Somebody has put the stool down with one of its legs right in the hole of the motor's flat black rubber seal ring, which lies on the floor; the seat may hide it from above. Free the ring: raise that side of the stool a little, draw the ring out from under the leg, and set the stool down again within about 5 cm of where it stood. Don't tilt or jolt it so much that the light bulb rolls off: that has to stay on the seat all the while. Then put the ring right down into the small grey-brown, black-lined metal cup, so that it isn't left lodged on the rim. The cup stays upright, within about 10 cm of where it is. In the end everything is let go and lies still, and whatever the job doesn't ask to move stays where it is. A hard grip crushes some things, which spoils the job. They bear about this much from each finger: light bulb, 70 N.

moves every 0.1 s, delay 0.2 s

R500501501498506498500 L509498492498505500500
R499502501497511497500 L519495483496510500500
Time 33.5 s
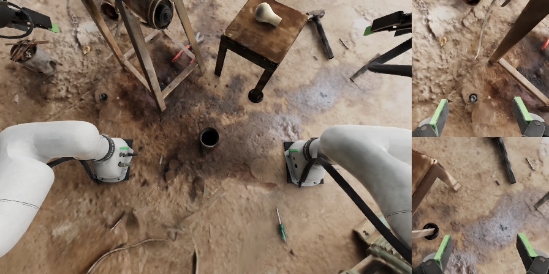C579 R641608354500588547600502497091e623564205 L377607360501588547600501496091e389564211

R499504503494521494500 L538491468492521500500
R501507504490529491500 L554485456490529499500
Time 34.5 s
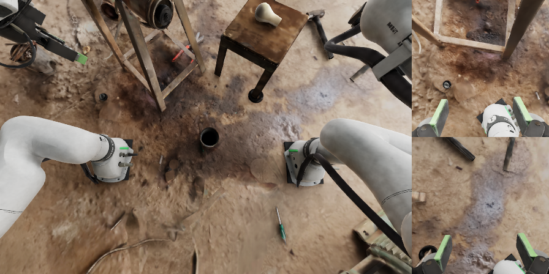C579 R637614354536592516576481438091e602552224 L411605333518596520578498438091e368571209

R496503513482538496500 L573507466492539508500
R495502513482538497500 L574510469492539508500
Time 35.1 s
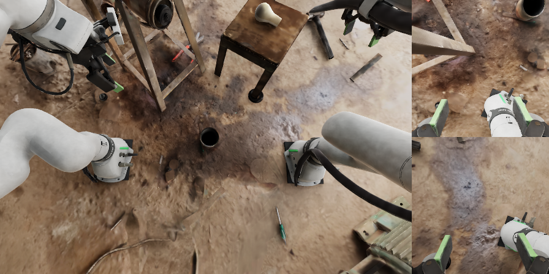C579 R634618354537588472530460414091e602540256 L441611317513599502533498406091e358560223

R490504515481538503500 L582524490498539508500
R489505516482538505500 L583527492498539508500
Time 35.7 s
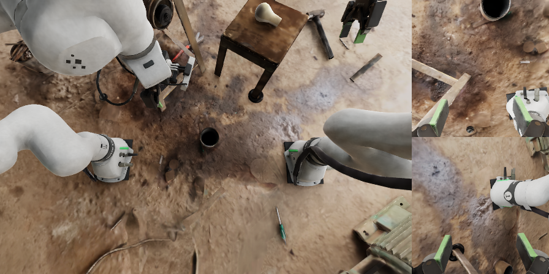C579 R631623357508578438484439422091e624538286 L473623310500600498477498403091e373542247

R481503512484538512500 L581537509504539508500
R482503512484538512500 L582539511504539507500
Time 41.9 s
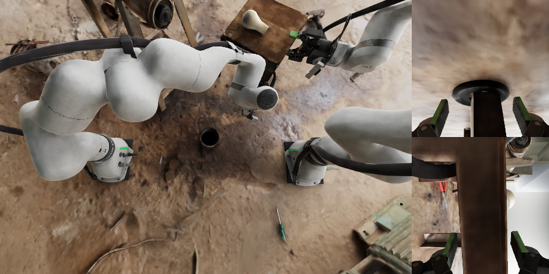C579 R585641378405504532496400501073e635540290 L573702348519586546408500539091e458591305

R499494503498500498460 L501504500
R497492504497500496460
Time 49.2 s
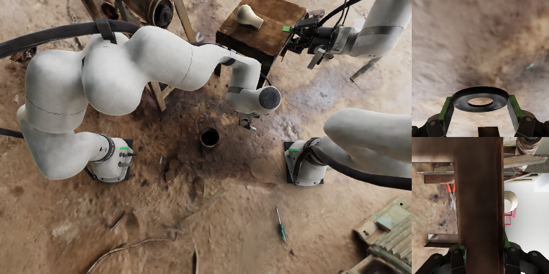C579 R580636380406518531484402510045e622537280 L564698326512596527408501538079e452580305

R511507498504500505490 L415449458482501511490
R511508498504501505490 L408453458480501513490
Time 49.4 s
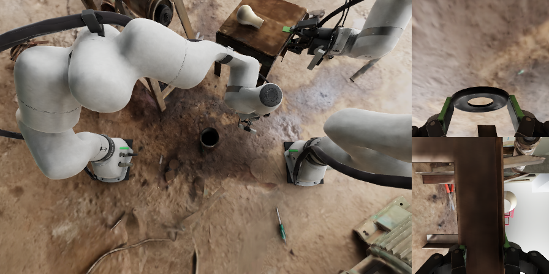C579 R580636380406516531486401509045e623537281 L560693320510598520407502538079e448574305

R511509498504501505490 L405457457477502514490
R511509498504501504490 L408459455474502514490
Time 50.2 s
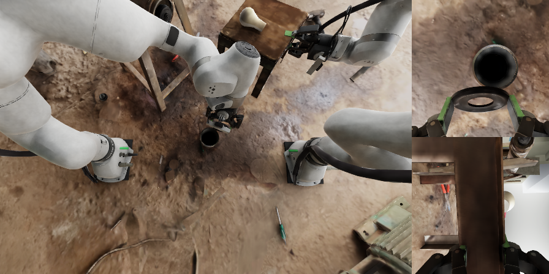C579 R582639378405509531492400505044e629538286 L518668293487593466407501538079e421551305

R507508500503501504490 L481500495
R507507501503501503490 L489499501503500500490
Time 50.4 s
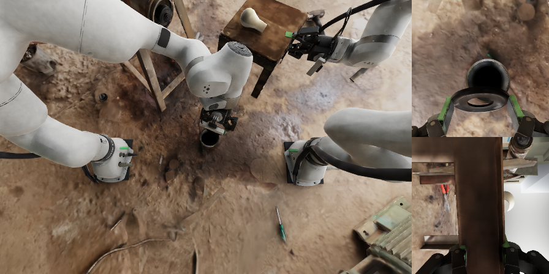C579 R583639378405508531493400504044e630538287 L513667289486591462407501538079e418549303

R506507501503501503490 L494499504503500500490
R505506502503501503490 L495499505
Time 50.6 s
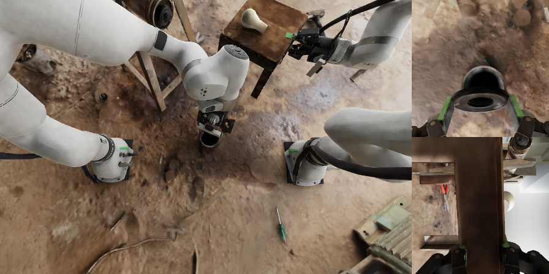C579 R584640377405507531494400503044e631539288 L511668288485591461408501538079e417548302

R504505503502501503490 L496499505
R504504503502501502490 L496499504
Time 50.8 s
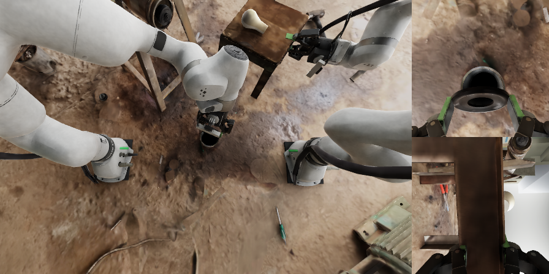C579 R584640377405506531495400503044e632539288 L510668288485591461408500538079e417548301

R503504503 L498499503
R503503503
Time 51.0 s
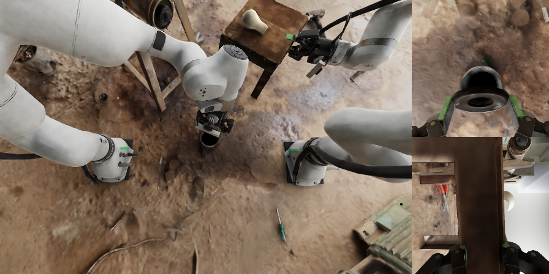C579 R584641377405505531495400502044e633539289 L510667288485591462407500538079e417547301

R503503504
R502503504
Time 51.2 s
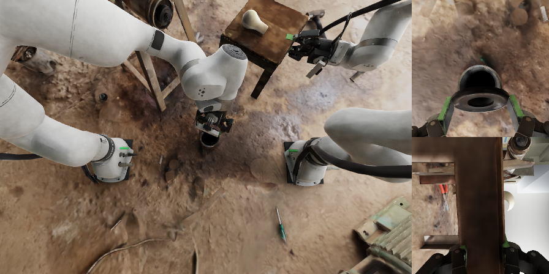C579 R584641377405505531495400502044e633539289 L509667289484592463408500538079e416547300

R502503504
R502503504 L502501500
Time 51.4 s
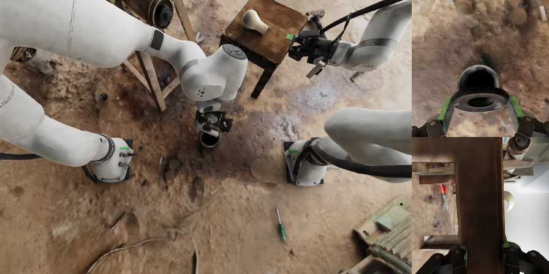C579 R584641377405505531496400502044e633539289 L509667289484592464408499538079e416546299

R502503504
R502503504
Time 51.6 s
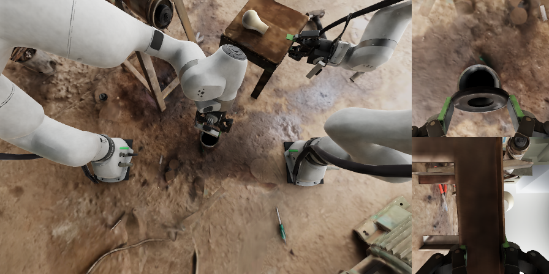C579 R585641377405504531497400502043e634539290 L509667289485592464408500538079e416546299

R502503504
R502503504
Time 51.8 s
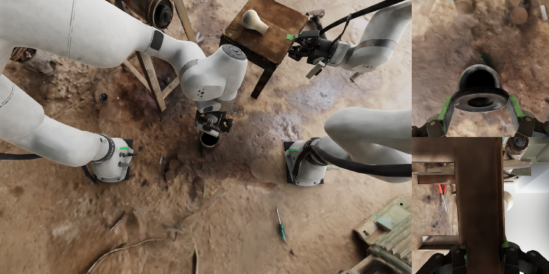C579 R585641377405503531497400501043e634540290 L509667289485592464408500538079e416546299

R502503504
R502503504501501500540 L499513494
R502503504501501500540 L497525489
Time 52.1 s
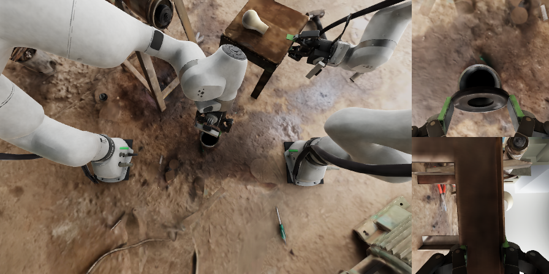C579 R585641377405503531497400501043e634540290 L509667289485592464408500538079e416546299

R502503504500501500540 L497537488
R503507504500502498540 L497545490
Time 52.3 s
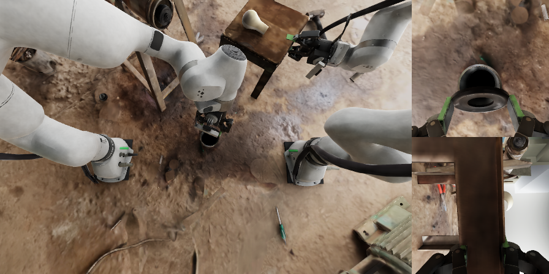C579 R584640377405502531498400501047e634540290 L509668289485592464407500538079e416547300

R512512501499502497531 L500542494
R521516495498503496522 L501537497
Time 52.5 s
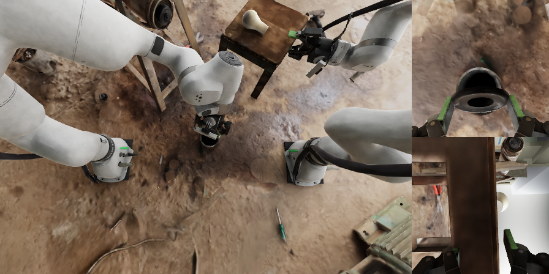C579 R584638377405500530500400499064e634540290 L508673287486592463408501538079e417548301

R534520485497502496513 L503527498
R543523475496501496500 L503520499
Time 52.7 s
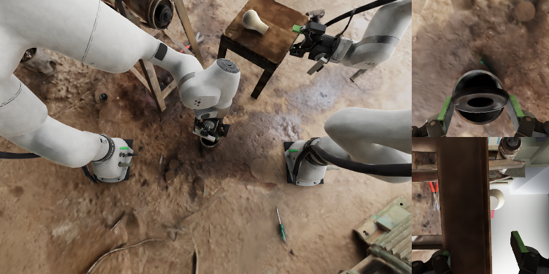C579 R585636380405499531500400497082e635540290 L507679286486592463408502539079e419550304

R548526467495499495500 L502514500
R550525465495499495500 L501509501502499502490
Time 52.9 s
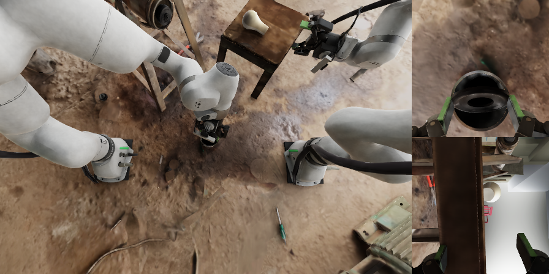C579 R591634380406498533501400496091e636540289 L508682286486591462408502539079e420551306

R541525467495498495500 L501507501503499502490
R531525470495498495500 L501505502503499502490
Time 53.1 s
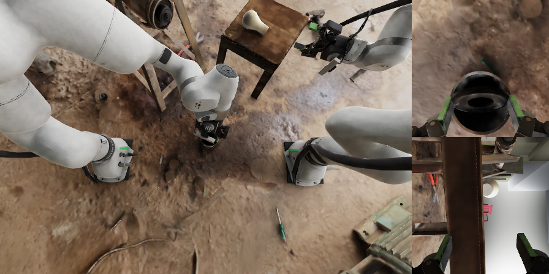C579 R599634378406498534501400496091e638540289 L508683285486591462408502539079e421552307

R514526475495497495500 L501505502503499502490
R502526479495497496500 L501505501503499502490
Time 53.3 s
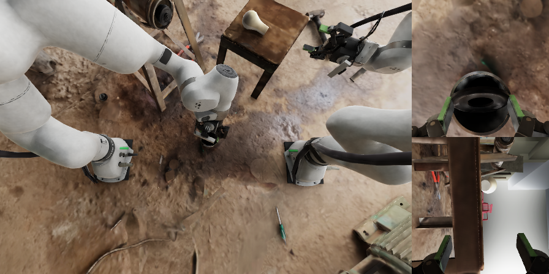C579 R607634376406498534501400497091e640540288 L508684285486591462408502539079e421552307

R495527481495496496500 L501504501
R493527482495496496500 L501503501
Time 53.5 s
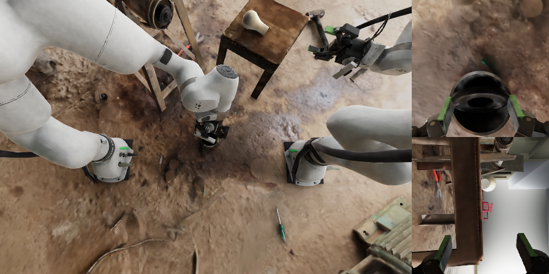C579 R610634374406499535500400497091e640540287 L508684285486592462408502538079e421552307

R493527482495497496500 L501503501
R493527483495497496500 L501503501
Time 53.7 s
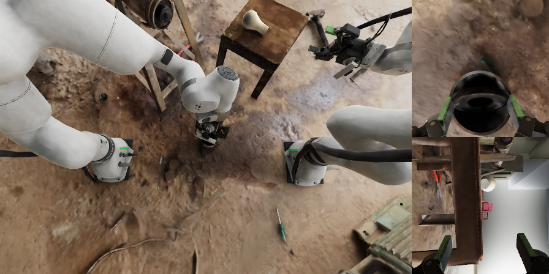C579 R610634374406499534500400497091e641540287 L508684286486592464407500537079e422552307

R495525486496498496500 L501503501
R496520490497499497500 L501502501
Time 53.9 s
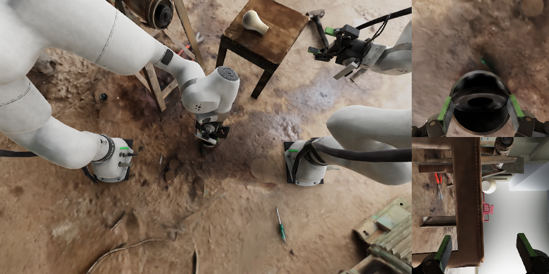C579 R610635373406499533500400498091e641540287 L508684286485592464407500537079e422552307

R497512494 L501502501
R498506497 L501502501
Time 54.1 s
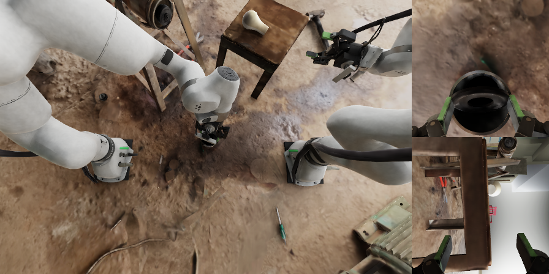C579 R609638371405501532499400501091e642540288 L508684286485592464407500537079e422552307

R498501499 L501502501
L501502501
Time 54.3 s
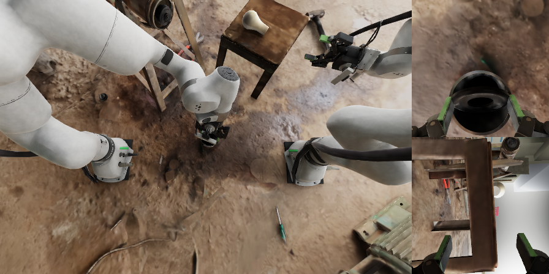C579 R609641370405502531498400502091e642541288 L508684286485592464407500537079e422552307

L501502501
L501502501
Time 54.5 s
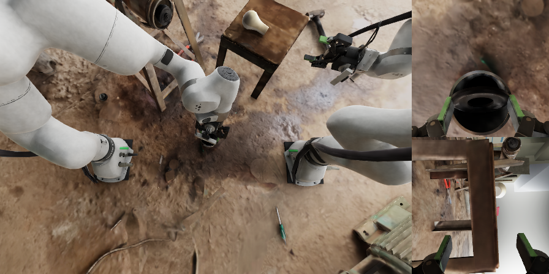C579 R609641370405503531498400502091e642541288 L508684286485592464407500537079e422552307

L501502501
R501498501 L501502501
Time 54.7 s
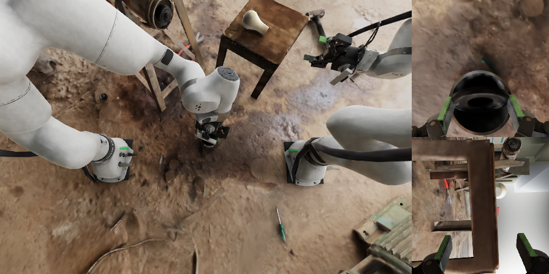C579 R609641370405503531497400501091e642541288 L508684286485592464407500537079e422552307

R501498501 L501502501
L501502501
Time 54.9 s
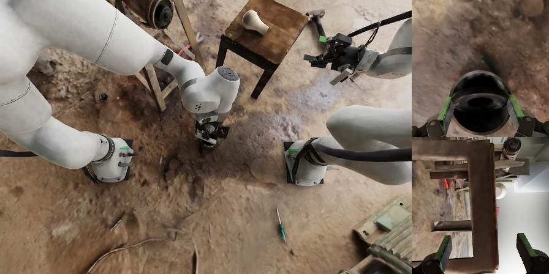C579 R609641370405503531497400501091e642541288 L508684286485592464407500537079e422552307

L501502501
L501502501
L501502501
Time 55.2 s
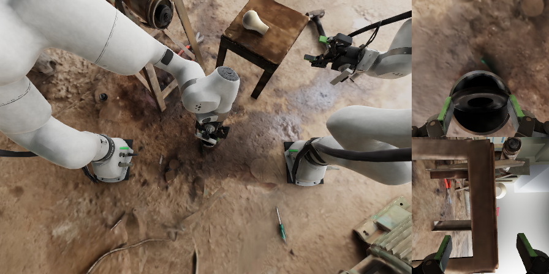C579 R609641370405503531497400501091e642540288 L508684286485592464407500537079e422552307

L501502501
L501502501
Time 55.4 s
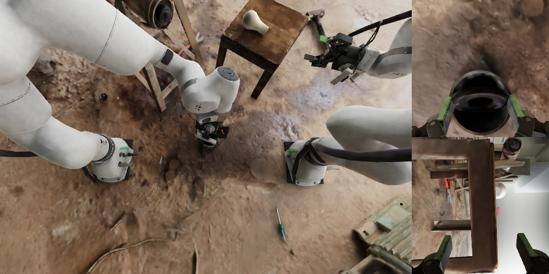C579 R609641370405503531497400501091e642540288 L508684286485592464407500537079e422552307

L501502501
L501503501499501500514
L501503501499501500513
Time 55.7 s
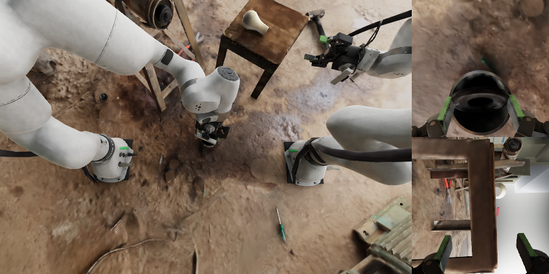C579 R609641370405503531497400500091e642540288 L508684286485592464407500537079e422552307

L501503501499501500513
L502501500
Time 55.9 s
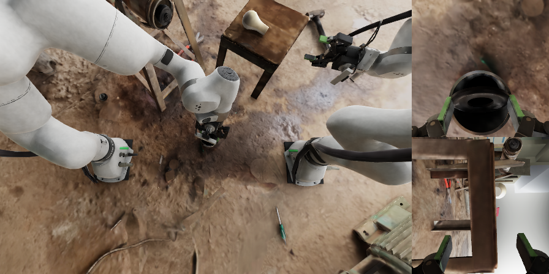C579 R609641370405503531497400500091e642540288 L508684286485592464407500537083e422552307

L503492501
L505482503
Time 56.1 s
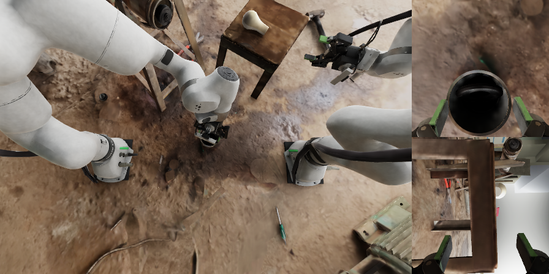C579 R609641370405503531497400501091e642540288 L507685286485592464407499537091e422553307

L505467506
L503453509
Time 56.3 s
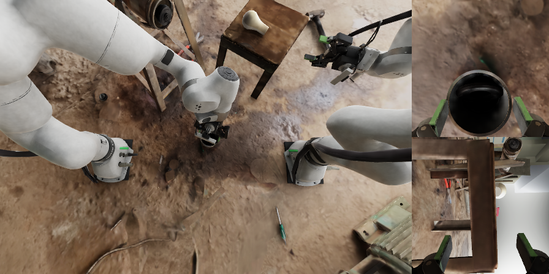C579 R609641370405503531497400501091e642540288 L508685286485592464407500537091e422553307

L500441511
L498435512
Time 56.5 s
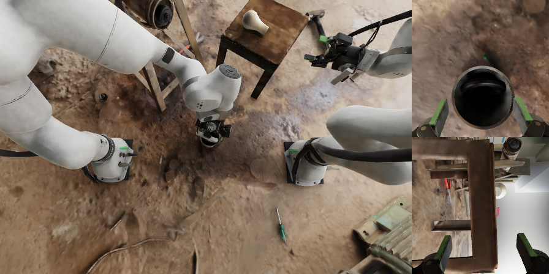C579 R609641370405503531497400501091e642540288 L510682287486592464407501537091e422552307

L495450508
L492467503
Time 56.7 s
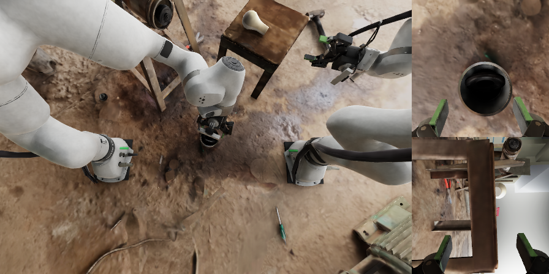C579 R609641370405503531497400501091e642540288 L512675289486592464407501537091e420550305

L491482498
L490490496498501502500
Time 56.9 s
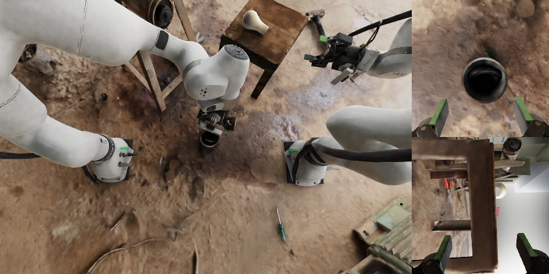C579 R609641370405503531497400501091e642540288 L512668291487593465407501537091e418548302

L491492496497501501500
L491493496497501501500
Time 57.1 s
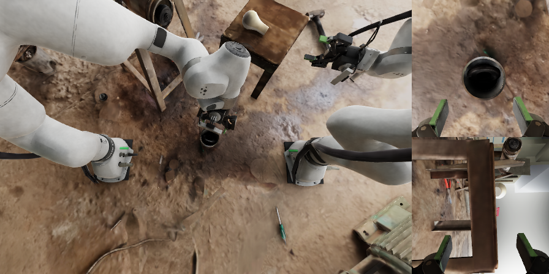C579 R609641370405503531497400501091e642540288 L512667291487593466407500537091e417547301

L492493498
L494495499
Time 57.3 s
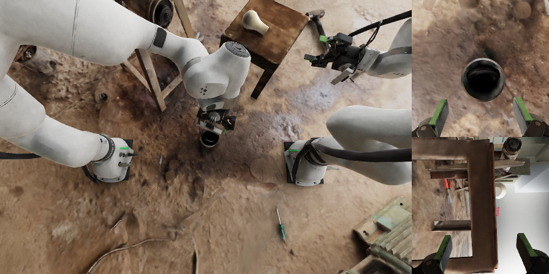C579 R609641370405503531497400501091e642540288 L512666291486592465407500538091e417547301

L496497500
L497499499
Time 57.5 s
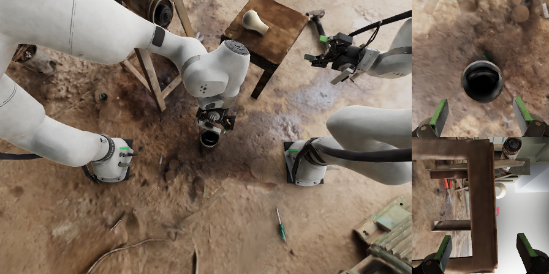C579 R609641370405503531497400501091e642540288 L511665291486592463407501538091e416547300

L498501499
L498502500
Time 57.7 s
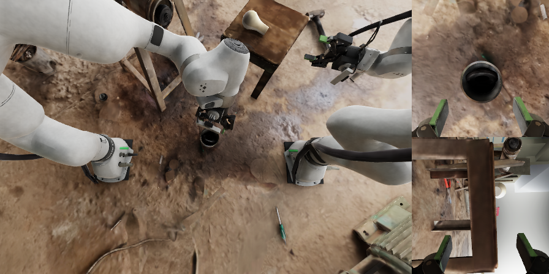C579 R609641370405503531497400501091e642540288 L511664291485592463408501538091e416547300

hold
hold
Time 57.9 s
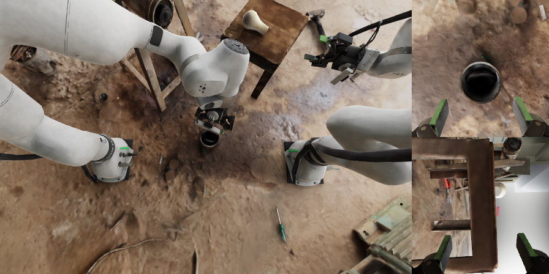C579 R609641370405503532497400501091e642540288 L510664290485592463408500538091e416546299

L502501501
L502500500
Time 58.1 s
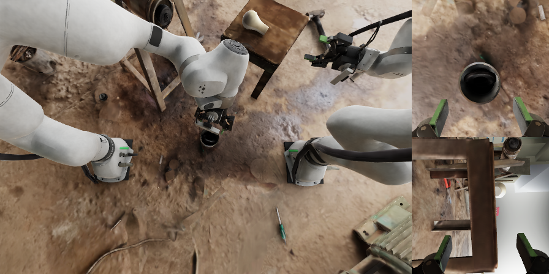C579 R609641370405503532497400501091e642540288 L510665290485592464408500538091e416546299

L502500500
L502500500
L502500500
L502500500
L502500500
L502500500
L502500500
L502500500
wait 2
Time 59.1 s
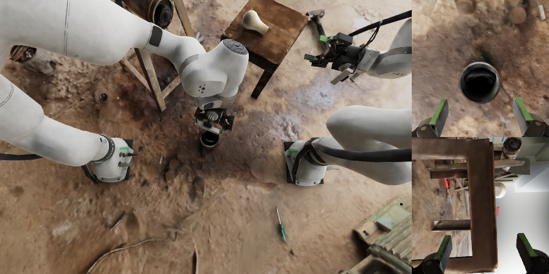C579 R609641370405503532497400501091e642540288 L510665290485592464408500538091e416546299

hold
hold
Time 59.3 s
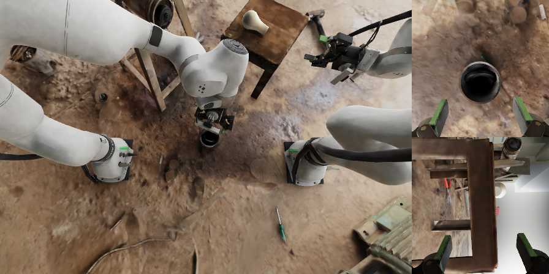C579 R609641370405503532497400501091e642540288 L510665290485592464408500538091e416546299

hold
hold
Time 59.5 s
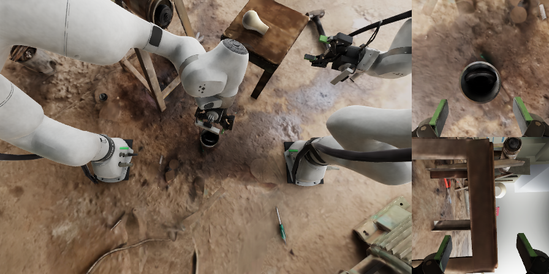C579 R609641370405503532497400501091e642540288 L510665290485592464408500538091e416546299

done
